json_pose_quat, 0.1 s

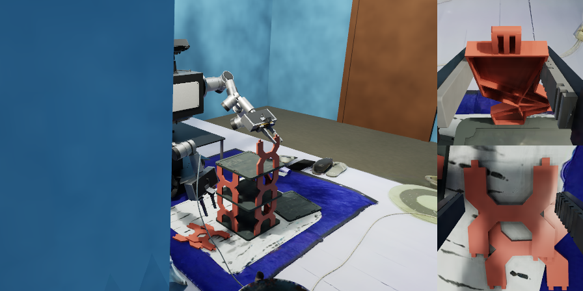R 548 -201 183, 18 18 -97, 20 -97 -14, 56. L 645 114 459, 85 -2 -53, -2 -100 0, 36. Camera 1500 -998 938, -70 62 -34, 66 75 0
{"right": {"position": [0.548, -0.201, 0.183], "rotation": [0.079, -0.987, -0.094, -0.099], "gripper": 0.056}, "left": {"position": [0.645, 0.114, 0.459], "rotation": [0.005, 0.875, -0.008, 0.484], "gripper": 0.036}}

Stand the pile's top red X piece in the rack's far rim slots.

{"left": {"position": [0.647, 0.113, 0.459], "rotation": [0.005, 0.878, -0.007, 0.478], "gripper": 0.000}}
